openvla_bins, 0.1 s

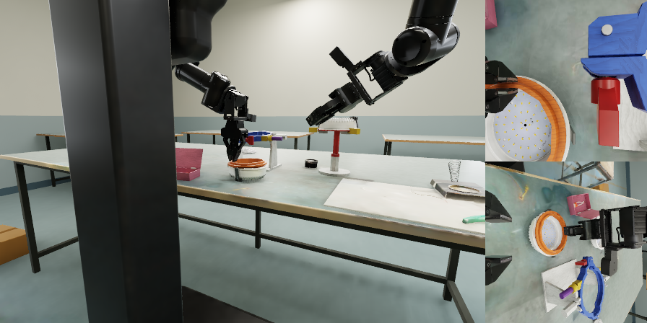R 216 -123 725, -65 48 60, 62 -14 78, 39. L -36 -14 901, -7 98 21, 87 16 -46, 7. Camera 212, 0 -98 -18

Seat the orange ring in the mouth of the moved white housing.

128 128 128 128 128 128 95 128 124 127 128 128 128 0
